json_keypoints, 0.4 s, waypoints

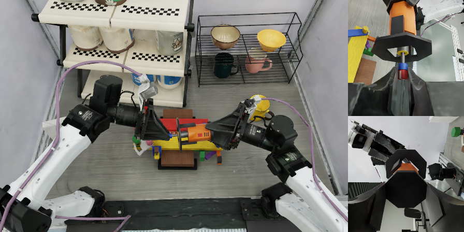R 165 -82 296, 41 91 0, 0 0 -100, 58. L 155 46 306, -7 -96 -27, -87 -7 49, 14. Camera -193 21 953, 53 0 -85, -2 -100 -1
{"right": {"points": [115.3, -190.8, 296.8, 165.2, -81.5, 335.3, 164.8, -81.7, 257.3]}, "left": {"points": [163.3, 161.0, 338.0, 140.6, 44.4, 314.3, 169.8, 46.9, 297.9]}}

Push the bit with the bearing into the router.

{"right": {"points": [114.9, -190.2, 296.9, 165.5, -81.3, 314.4, 165.2, -81.5, 276.9]}, "left": {"points": [165.7, 159.1, 336.1, 147.7, 42.9, 310.0, 165.0, 44.2, 300.1]}}
